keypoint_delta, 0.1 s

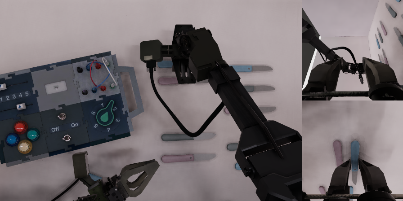R 166 823 179, 1 100 -3, -3 3 100, 19. L 75 651 -81, 84 -1 54, 1 100 0, 44. Camera 844, 11 99 9, 99 -11 0

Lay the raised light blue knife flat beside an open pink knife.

R501499506498501524499499486 L500500500500504500500495500
